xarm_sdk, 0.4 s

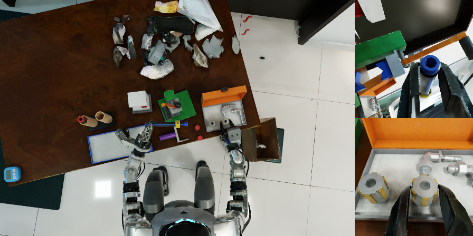R 353 -206 22, 93 14 -34, 15 -99 -1, 30. L 349 98 165, 80 -43 42, -43 7 90, 18. Camera 261 5 1189, 10 -1 -99, -5 -100 0
right.set_servo_cartesian([352.5, -205.7, 21.8, -178.9, -70.1, 7.5])
right.set_gripper_position(334)
left.set_servo_cartesian([348.7, 98.1, 165.1, 65.2, -7.4, 65.5])
left.set_gripper_position(195)

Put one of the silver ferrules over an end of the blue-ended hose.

right.set_servo_cartesian([352.5, -205.7, 21.8, -179.1, -70.2, 7.5])
right.set_gripper_position(227)
left.set_servo_cartesian([348.7, 98.3, 165.2, 65.2, -7.4, 65.4])
left.set_gripper_position(0)
